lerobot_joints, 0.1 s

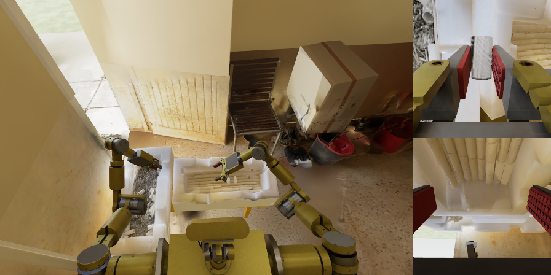R joints -46 92 -130 81 58 -82 -40, 523 -24 204, 0 70 -72, -100 0 0, 83. L joints -139 -90 95 -86 -34 120 -27, 564 312 237, 13 -44 -89, 0 -89 45, 20. Camera -112 16 1328, 63 0 -77, -4 -100 -3
{"right_j1.pos": -46.2, "right_j2.pos": 91.6, "right_j3.pos": -130.2, "right_j4.pos": 81.2, "right_j5.pos": 58.1, "right_j6.pos": -81.8, "right_j7.pos": -40.0, "right_grip.pos": 100, "left_j1.pos": -139.0, "left_j2.pos": -90.5, "left_j3.pos": 95.1, "left_j4.pos": -86.1, "left_j5.pos": -34.3, "left_j6.pos": 119.9, "left_j7.pos": -27.2, "left_grip.pos": 24}

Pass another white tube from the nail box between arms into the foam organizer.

{"right_j1.pos": -44.4, "right_j2.pos": 95.0, "right_j3.pos": -130.8, "right_j4.pos": 82.4, "right_j5.pos": 57.7, "right_j6.pos": -81.6, "right_j7.pos": -35.7, "right_grip.pos": 100, "left_j1.pos": -139.7, "left_j2.pos": -94.3, "left_j3.pos": 91.3, "left_j4.pos": -89.8, "left_j5.pos": -37.5, "left_j6.pos": 123.5, "left_j7.pos": -32.3, "left_grip.pos": 7}
